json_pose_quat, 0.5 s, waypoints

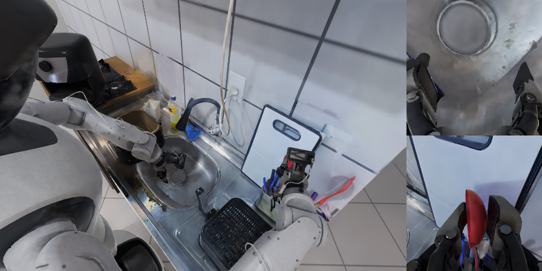R 627 -330 260, 84 52 -18, 53 -85 0, 24. L 382 95 -29, 28 -12 -95, -78 -61 -15, 91. Camera 127 -417 809, 48 50 -72, 73 -69 1
{"right": {"position": [0.627, -0.330, 0.260], "rotation": [0.177, -0.738, -0.209, -0.616], "gripper": 0.024}, "left": {"position": [0.382, 0.095, -0.029], "rotation": [0.008, -0.884, 0.442, -0.152], "gripper": 0.091}}

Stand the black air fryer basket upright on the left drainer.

{"right": {"position": [0.640, -0.318, 0.372], "rotation": [0.176, -0.735, -0.210, -0.620], "gripper": 0.015}, "left": {"position": [0.334, 0.148, 0.112], "rotation": [-0.038, -0.832, 0.533, -0.150], "gripper": 0.056}}
